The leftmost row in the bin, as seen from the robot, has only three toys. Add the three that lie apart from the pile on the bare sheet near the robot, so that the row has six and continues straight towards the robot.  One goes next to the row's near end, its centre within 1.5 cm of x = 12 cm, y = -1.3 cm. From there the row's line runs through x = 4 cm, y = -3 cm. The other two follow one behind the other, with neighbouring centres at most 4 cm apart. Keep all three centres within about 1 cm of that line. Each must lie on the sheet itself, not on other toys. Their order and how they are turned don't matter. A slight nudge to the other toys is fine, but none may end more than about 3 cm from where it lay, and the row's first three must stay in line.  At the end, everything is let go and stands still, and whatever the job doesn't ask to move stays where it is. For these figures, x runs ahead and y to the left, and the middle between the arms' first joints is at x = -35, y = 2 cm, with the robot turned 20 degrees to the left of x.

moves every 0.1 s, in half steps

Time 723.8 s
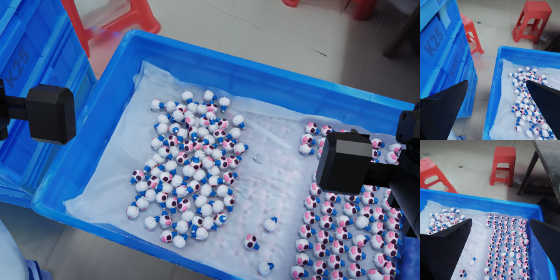C567 R559598291512563577599498487086 L445602309511566575599499486087

R490516503495500504500
R467560507480500516500
R436620507460502528500
R409662492443506534500
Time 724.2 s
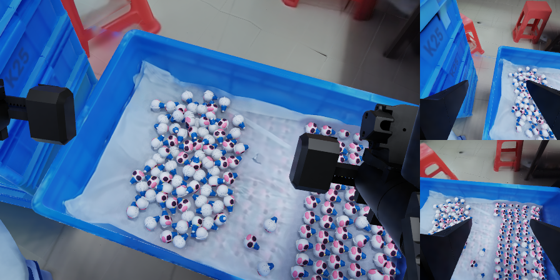C567 R550614292504577564599508485086 L445602309511566575599499486086

R393686467430510534500
R396684437424516525500
R406668414423518513500
R425636407432520502500
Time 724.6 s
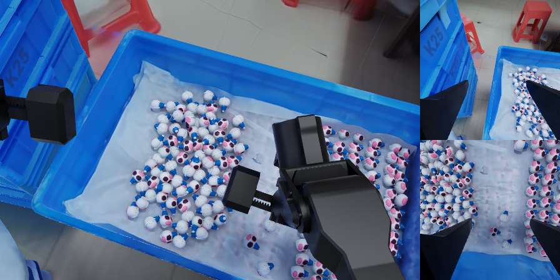C567 R532645280496597523595511471086 L445602309511566575599499486086

R448598417447516496500
R472558443467510494500
R491522475487504497500
R499504496
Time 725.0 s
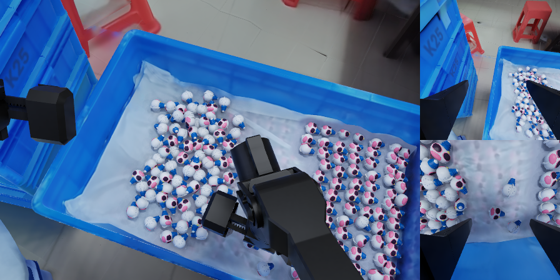C567 R525659268499600498593500462086 L445602309511566575599499486086

hold
hold
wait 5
R498508499500500500460
R498516499500500500460
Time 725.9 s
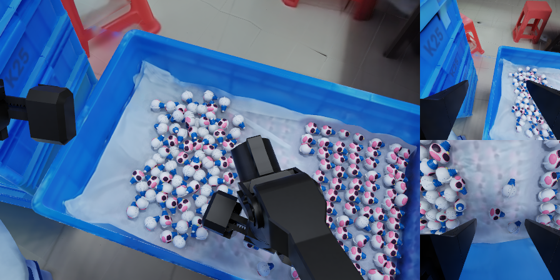C567 R525659268499600498592500462071 L445602309511566575599499486086

R499520496500500500474
R498516499500500500495
R498516499500500500510
R498514499
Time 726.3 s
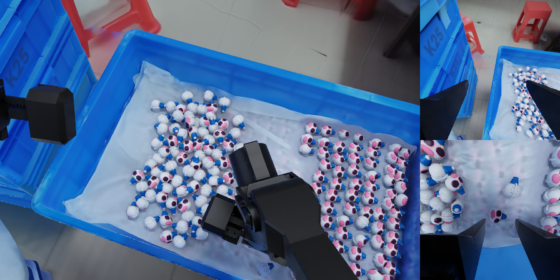C567 R525663268499600498593500462043 L445602309511566575599499486086

R498512499
R500510500
R499512498
R500510500
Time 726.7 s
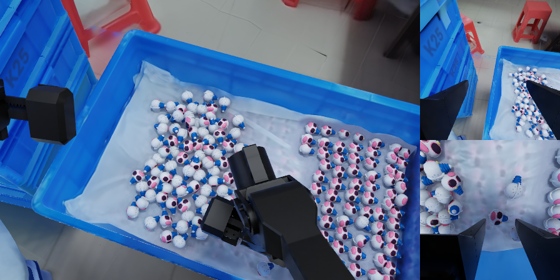C567 R525665268499600498593500462043 L445602309511566575599499486086

R500510500
R500510500
R500510500
R500510500
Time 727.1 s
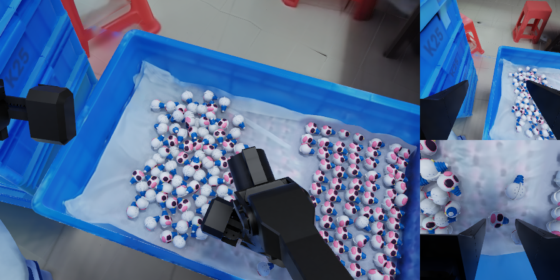C567 R525667268499600498593500462043 L445602309511566575599499486086

R499510498
R499508498
R500508500
R500510500
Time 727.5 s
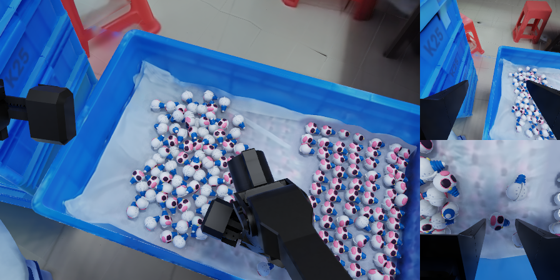C567 R525669268499600498593500462043 L445602309511566575599499486086

R501510498
R499504498
hold
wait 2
R500502500500500500495
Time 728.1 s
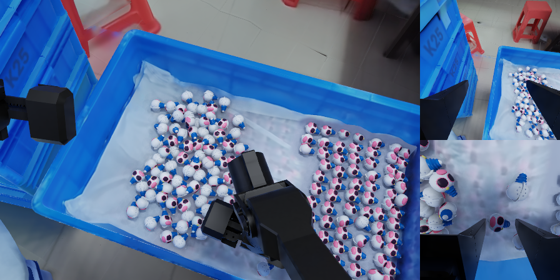C567 R525669267499600498593500462042 L445602309511566575599499486086

R501500502500500500495
R500500500500500500495
R500500500500500500495
R500500500500500500495
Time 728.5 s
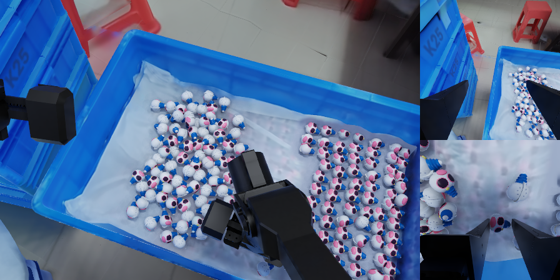C567 R525670267499600498593500462031 L445602309511566575599499486086

R500500500500500500495
R500500500500500500495
R500500500500500500495
R500488500500500500509
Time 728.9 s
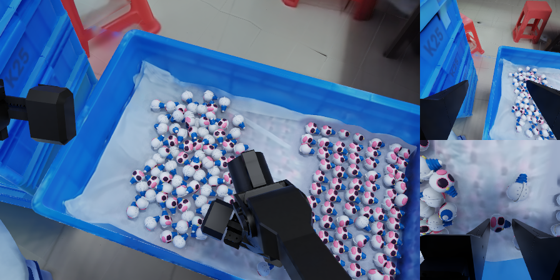C567 R525669268499600498593500462030 L445602309511566575599499486086

R500476500
R500470500
R500470500
R502470499
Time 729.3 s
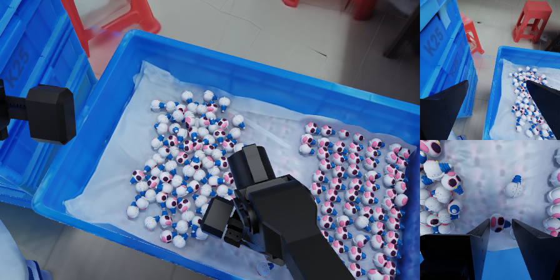C567 R525664268499600498593500462031 L445602309511566575599499486086

R500474500
R500486500
R500494500
hold
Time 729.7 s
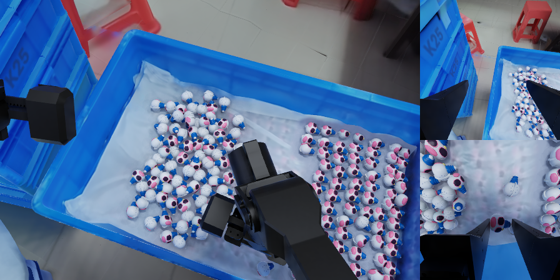C567 R525661268499600498593500462031 L445602309511566575599499486086

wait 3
R502498508
R508494529500496500500
R517492555500492500500
R531490581500490500500
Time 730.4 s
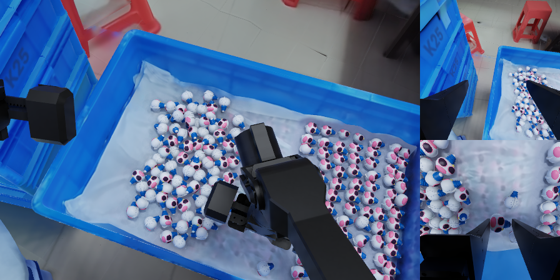C567 R527660275499600498594500465031 L445602309511566575599499486086

R543492596500488500500
R557494602500486500500
R569500601500484500500
R576504595500484500500
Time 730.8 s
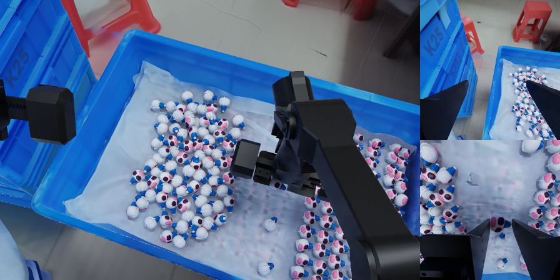C567 R538660295499600498597500474031 L445602309511566575599499486086

R577510583500486500500
R572512565500488500500
R560512546499492498500
R537508527500494500500
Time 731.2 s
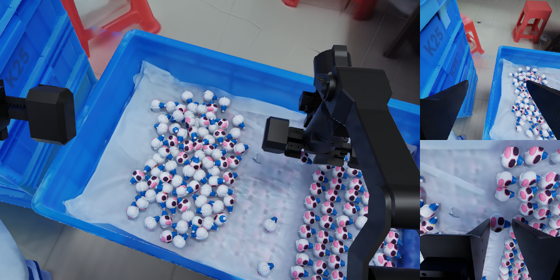C567 R551662307499600498598501481031 L445602309511566575599499486086

R515504510
R503502503
hold
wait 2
R499508498
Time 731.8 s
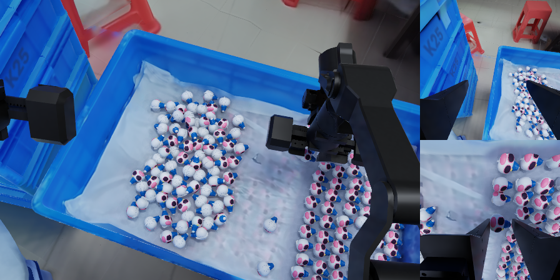C567 R553663308499600498598501482031 L445602309511566575599499486086

R500512500
R501514498
R502512499
R499510498
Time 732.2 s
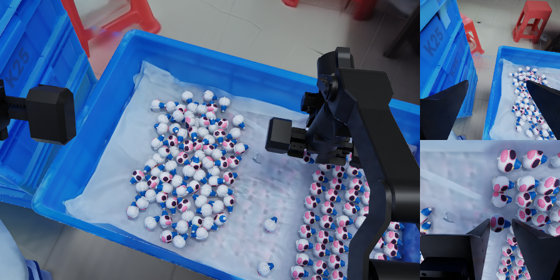C567 R553665308499600498598501482031 L445602309511566575599499486086

R500510500
R502510499
R500510500
R500510500
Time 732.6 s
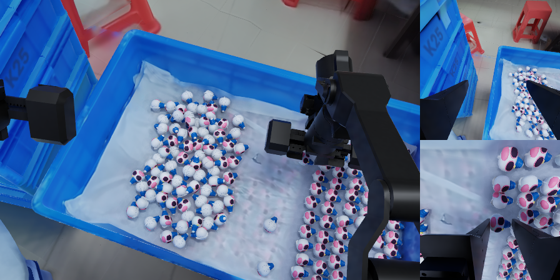C567 R553667308499600498598501482031 L445602309511566575599499486086

R502510499
R502510499
R500510500
R500510500
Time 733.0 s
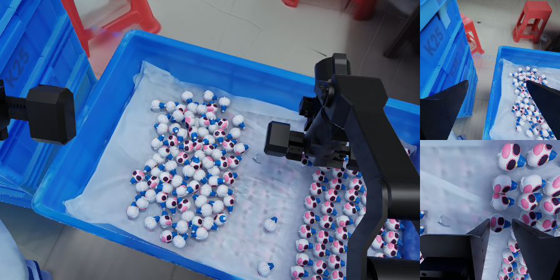C567 R553669308499600498598501482031 L445602309511566575599499486086

R499510498
R499506498
hold
hold
